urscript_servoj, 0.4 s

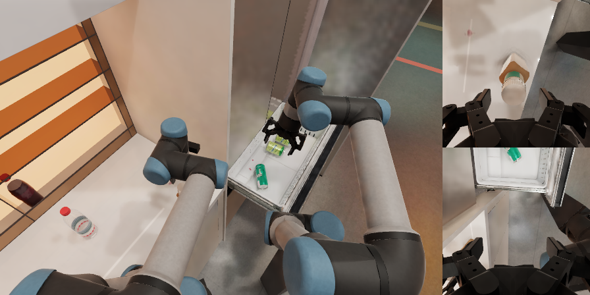R joints -210 -120 113 -75 -80 24, 295 -217 591, -4 22 -97, -82 -56 -10, 85. L joints -218 -104 120 -101 -90 6, 361 138 479, -6 6 -100, -69 -72 0, 65. Camera -126 198 1313, 55 -25 -79, -41 -91 0
servoj([-3.6658, -2.0962, 1.9774, -1.3054, -1.3981, 0.4254]) # right
rq_move(0) # right
servoj([-3.8038, -1.8104, 2.0970, -1.7695, -1.5644, 0.0973]) # left
rq_move(60) # left

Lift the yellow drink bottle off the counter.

servoj([-3.7763, -2.1295, 1.9313, -1.0922, -1.2800, 0.4875]) # right
servoj([-3.8015, -1.7994, 2.1431, -1.8268, -1.5642, 0.0990]) # left
